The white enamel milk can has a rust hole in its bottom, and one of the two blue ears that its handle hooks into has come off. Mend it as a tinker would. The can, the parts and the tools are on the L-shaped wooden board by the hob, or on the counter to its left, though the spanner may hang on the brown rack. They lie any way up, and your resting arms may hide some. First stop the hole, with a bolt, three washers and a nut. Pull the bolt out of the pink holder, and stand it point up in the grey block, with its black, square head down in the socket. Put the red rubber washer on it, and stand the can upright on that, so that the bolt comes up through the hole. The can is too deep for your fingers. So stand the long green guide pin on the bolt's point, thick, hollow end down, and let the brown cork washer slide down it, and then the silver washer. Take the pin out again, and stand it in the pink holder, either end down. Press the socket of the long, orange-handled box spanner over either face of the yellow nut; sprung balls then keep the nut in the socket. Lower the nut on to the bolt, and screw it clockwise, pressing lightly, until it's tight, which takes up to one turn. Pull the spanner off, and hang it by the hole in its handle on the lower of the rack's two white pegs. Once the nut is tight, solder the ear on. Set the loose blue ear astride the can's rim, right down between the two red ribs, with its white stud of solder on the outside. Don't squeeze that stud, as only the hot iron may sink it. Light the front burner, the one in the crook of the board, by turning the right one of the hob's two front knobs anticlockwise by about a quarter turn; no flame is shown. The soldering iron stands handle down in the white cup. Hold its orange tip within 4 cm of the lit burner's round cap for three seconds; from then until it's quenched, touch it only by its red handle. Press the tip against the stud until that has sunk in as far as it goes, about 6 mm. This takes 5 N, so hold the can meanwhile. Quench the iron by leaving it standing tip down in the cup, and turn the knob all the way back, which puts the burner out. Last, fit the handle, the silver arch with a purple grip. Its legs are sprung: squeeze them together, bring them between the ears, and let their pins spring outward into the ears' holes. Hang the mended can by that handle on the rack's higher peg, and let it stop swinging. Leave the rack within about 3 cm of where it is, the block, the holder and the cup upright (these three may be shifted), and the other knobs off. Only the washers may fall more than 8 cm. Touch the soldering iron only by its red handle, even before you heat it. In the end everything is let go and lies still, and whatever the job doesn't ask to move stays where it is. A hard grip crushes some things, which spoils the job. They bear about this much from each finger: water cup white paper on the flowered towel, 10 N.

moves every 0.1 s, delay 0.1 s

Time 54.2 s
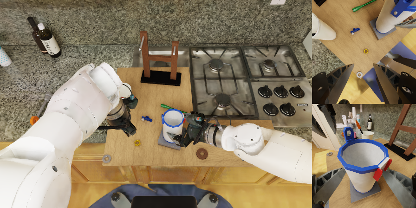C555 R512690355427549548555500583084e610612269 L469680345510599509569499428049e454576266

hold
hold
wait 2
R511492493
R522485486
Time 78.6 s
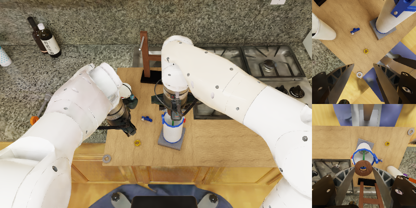C555 R512664356501598518400501500045e564584283 L469680345510599509569499428049e454576266

R500508499
R500507499
R500505500e506504505
R500503500500500500515e505504505
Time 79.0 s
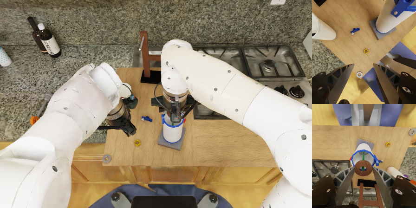C555 R512666356501598518400501500045e564584284 L469680345510599509569499428049e454576266

R500502499500500500515
R500501499500500500510
hold
hold
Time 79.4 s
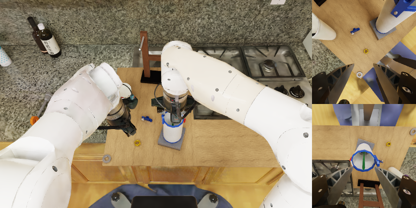C555 R512667356501598518400501500059e565585285 L469680345510599509569499428049e454576266

hold
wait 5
R500485499 L493504498501504498500
R500470498 L487508495501509496500
R499475501 L489506494500506497500
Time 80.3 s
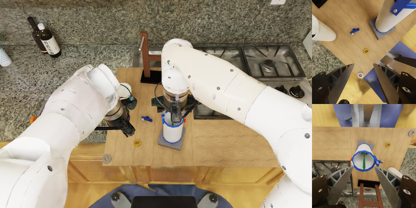C555 R512661355500599517400500500059e566584283 L466681344513599509564499423049e451576265

R510480499503500500500 L488508494501508497500
R521478494503500499500 L483512492502513495500
R517481496 L485510492500508496500
R521496496504501501500 L488508493500507496500
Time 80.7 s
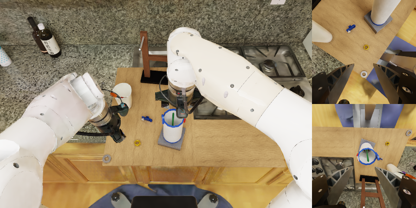C555 R517653354501598521400501500059e570583278 L461685342519598508554497416049e442577265

R531506494505501500500 L487509494501510496500
R536506493505501501500 L484510492500509495500
R534505492505500501500 L485510493500509495500e472508500
R535505492505501501500 L484512492501510495500
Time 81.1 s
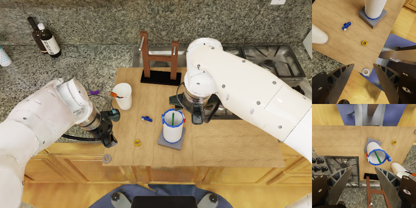C555 R529656352502596528400502500059e581585271 L455688340525596507540496409049e433579265

R534505492505501501500 L486511492501510495500
R534506493505500501500 L485511492500510496500
R534506492506500502500 L484511493501510496500
R533506492505501502500 L484511494501509496500
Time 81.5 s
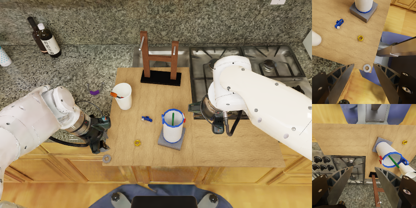C555 R544659349502594535400502500059e594591264 L449693337532595504524496403049e424582266

R528505493505501502500 L485510494500509496500
R524504495504500501500 L486509495500508496500
R519504495503500501500 L487508495501507496500
R516503496 L490506496501506497500
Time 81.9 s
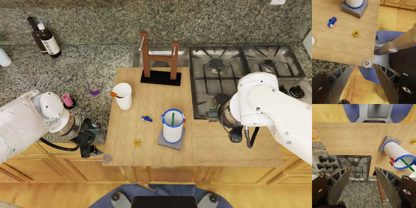C555 R554661347501591541400501501059e605600257 L444696334538593500511496401049e418586266

R511502497502500501500 L493504497500503498500
R506501499 L494504498500503498500
Re498496494 L493505497500504498500
Re495492495 L493505497500504499500
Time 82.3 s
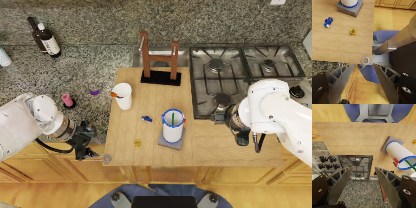C555 R556662346500591542400499501059e608604255 L441698333541591498505496400049e414588267

R501498500 L494504498500504499500
L494504498500503498500
L494504498500503498500
L495504498
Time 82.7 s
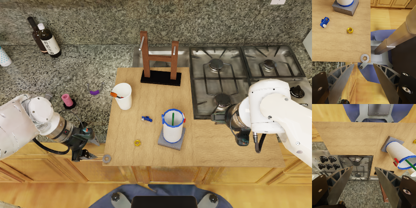C555 R556661346500591542400500501059e607603254 L439699332542591496499496400049e412589268

L497502499
hold
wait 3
L504512500
L509521499
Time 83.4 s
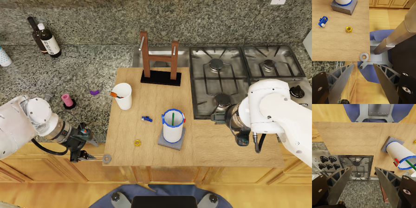C555 R556661346501591542400500501059e607602254 L438701333542591497500497400049e411590269

L509518496
L508514497
L508514499
L507511497
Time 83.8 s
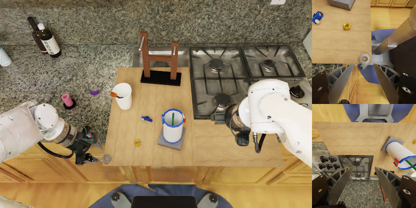C555 R556661346501591542400500501059e607602254 L441708332542590497499497400049e411592272

L505509498
L505509499
L505509498
L504505499
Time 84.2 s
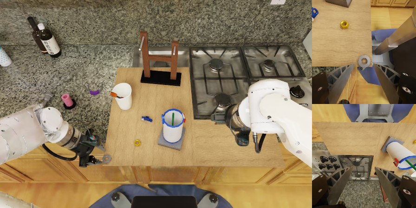C555 R556661346501591542400500501059e607602254 L443711332542590496499496400049e411593274

L503504499
L504506499
L504507499
L505507499
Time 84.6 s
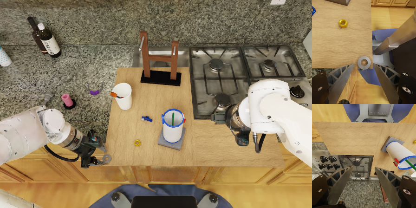C555 R556661346501591542400500501059e607602254 L444713332543590496499496400049e411593275

L503504499500501500495
L502502498500501500495
L501501499500501500490
L502501498500500500490
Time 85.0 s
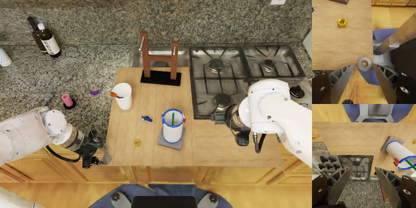C555 R556661346501591542400500501059e607602254 L444714332542591497499497400042e411593275

L502501498500500500490
L501500498499500500490
L500500499499500500490
L500501500500500500495
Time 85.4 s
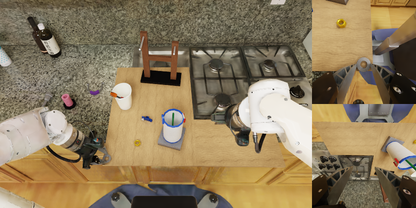C555 R556661346501591542400500501059e607602254 L445714331543590496498496400034e411593275

L500501500500500500495
L500500500500500500495
L500500500500500500505
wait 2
L500485500
L501469501
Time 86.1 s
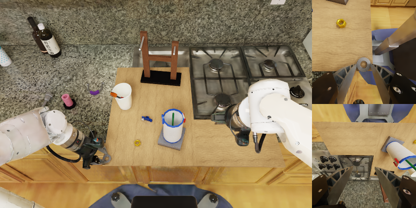C555 R556661346501591542400500501059e607602254 L445712330543590495498495400034e412592274

L513459509
L524457513
L533456515
L535457516
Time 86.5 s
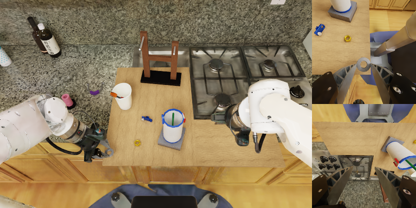C555 R556661346501591542400500501059e607602254 L453696333543590495499495400034e416588270

L538460517e513492500
L539463518e512494503
L543465518
L544468517
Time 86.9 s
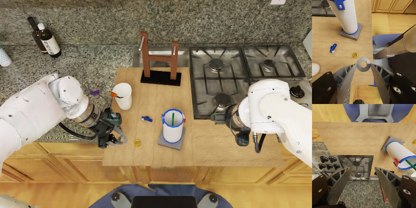C555 R556661346501591542400500501059e607602254 L469681340543590496499496400034e423584271

L544469517
L544469517
L545469517e519499515
L545469517e518501517
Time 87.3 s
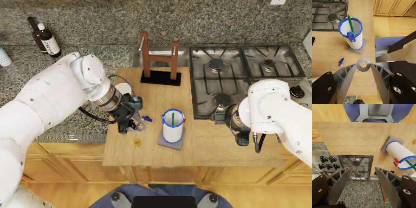C555 R556661346501591542400500501059e607602254 L486669346542591496500496400034e432582276

L542475516
L535483513
L528489510
L522491508
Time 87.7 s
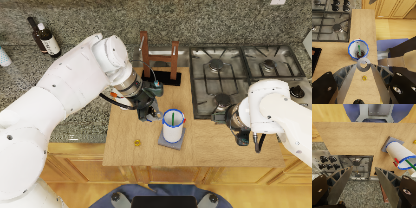C555 R556661346501591542400500501059e607602254 L500662351542591496499496400034e439583282

L518494507e506504511
L516496506e503504510
L516496505
L513496504
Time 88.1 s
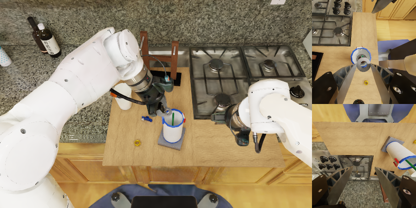C555 R556661346501591542400500501059e607602254 L506661353542591496499496400034e442584285

L510496503
L509497503
L509497503
L509497502
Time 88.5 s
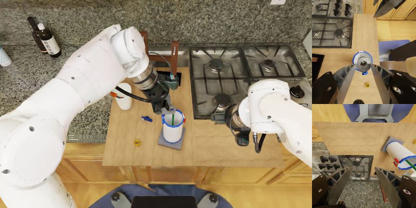C555 R556661346501591542400500501059e607602254 L510660355542591496499496400034e444584287

L509497502
L506498501
L503498501e497502503
L502498500e496502503
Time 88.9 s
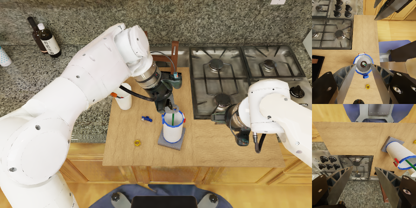C555 R556661346501591542400500501059e607602254 L511660355542591496499496400034e445584287

L502498500
L502498500
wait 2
L499505499500500503500
L498510498501500505500
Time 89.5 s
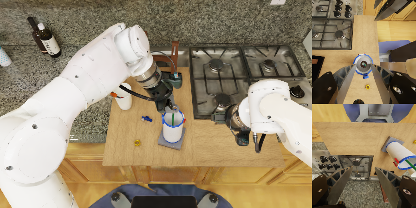C555 R556661346501591542400500501059e607602254 L512660355541591496499496400034e445585288

L498509497501500505500
L498507498
L499507500
L499508500
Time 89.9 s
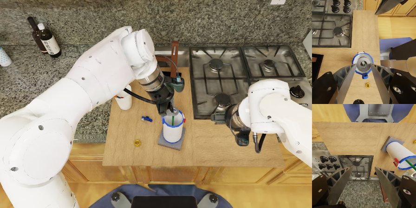C555 R556661346501591542400500501059e607602254 L511663355537593497499497400034e446584288

L499508499
L499508499e493503504
L499508500e493503504
L500505499499500499514
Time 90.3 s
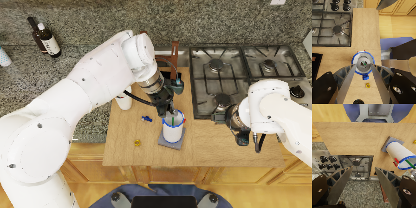C555 R556661346501591542400500501059e607602254 L511666355537593497499497400034e445585288

L500502499499500500512
L500500499500500500508
hold
hold
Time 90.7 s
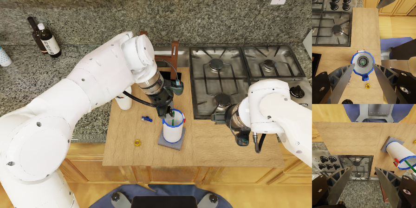C555 R556661346501591542400500501059e607602254 L511667354537593497499497400045e445585289

hold
hold
hold
hold
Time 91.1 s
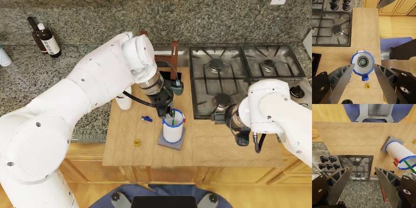C555 R556661346501591542400500501059e607602254 L511667354537593497499497400045e445585288

hold
L498487500
L497474501
L494466503501500497500
L491466503502500495500
L488481503502500492495e471503495
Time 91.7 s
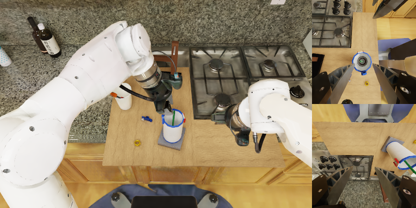C555 R556661346501591542400500501059e607602254 L509655354541591496498497400045e441585287

L489496502502500491495e465507497
L492505499501500491490
L495504498501500494490
L494503498501500494493
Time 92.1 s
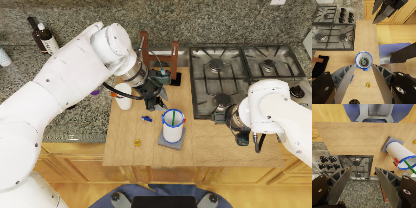C555 R556661346501591542400500501059e607602254 L505654355551586499499500400034e431587285

L494503499501501494500
L492504500500500494500
L493504500500500494500
L495504500500500497500
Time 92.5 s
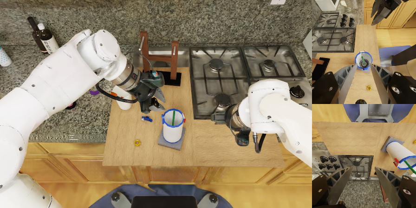C555 R556661346501591542400500501059e607602254 L503655354558581500498502400032e426588284

L498503500
hold
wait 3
L508511503498500500500
L515519505496500501500
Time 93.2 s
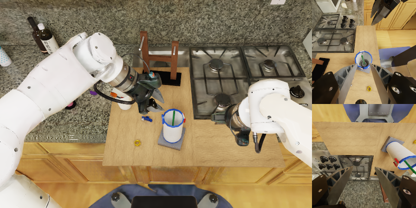C555 R556661346501591542400500501059e607602254 L503657355559581500498501400032e425589285

L512515503497500501500
L510511503498500500500
L510511502
L509510501
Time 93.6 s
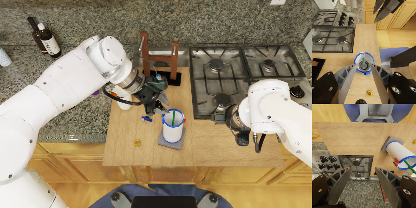C555 R556661346501591542400500501059e607602254 L508663356558582497499497400032e428590289

L508507499499500500500
L507507499
L506507499
L504504499
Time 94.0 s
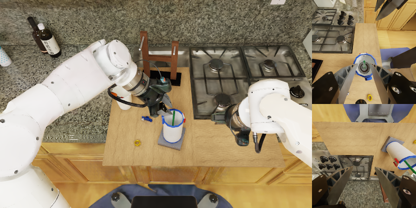C555 R556661346501591542400500501059e607602254 L510666356558582496499497400032e429591291

L504504499
L505504499e498504504
L506506498e498505505
L506505498
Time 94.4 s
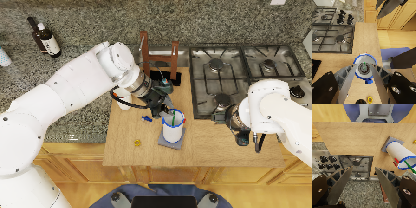C555 R556661346501591542400500501059e607602254 L512668356558582496499497400032e429592292

L503503499
L501501499500500500492
L501500499500500500492
L501499499500500500484
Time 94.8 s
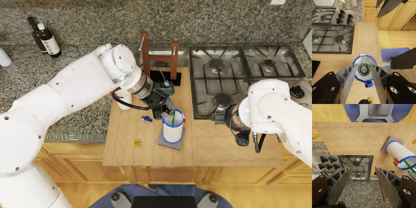C555 R556661346501591542400500501059e607602254 L512669356558582496498496400025e429592293

L501498500500500500484
L501498500500500500487
L500499500500500500491
L500499500500500500493
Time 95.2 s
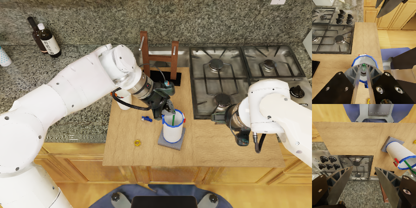C555 R556661346501591542400500501059e607602254 L513669356558582496498496400007e429592293

L500499500500500500495
L500499500500500500495
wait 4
L500487500
L500475500
L501460502501493500494
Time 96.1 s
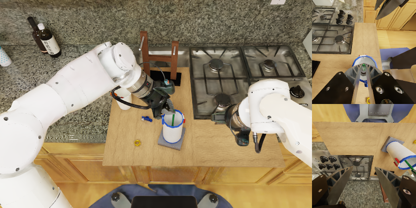C555 R556661346501591542400500501059e607602254 L513664356557582496498496400006e429591291

L500454502500486500494
L501447501501483500494e492489476
L500447501502481500494e493490477
L489455503503482499494
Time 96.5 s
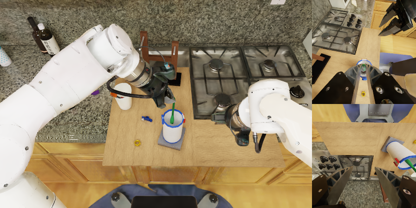C555 R556661346501591542400500501059e607602254 L512645356556582509523495403006e428587283

L475467507502482500494
L466487510501485500494
L464499510502489500494
L462505510501490501494e490499483
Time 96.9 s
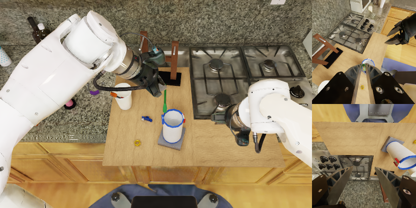C555 R556661346501591542400500501059e607602254 L501636360553582524543498410006e424585274

L475503506500493500494e500496486
L474503507500493500494
L467505508501492501494
L462504510501490501494
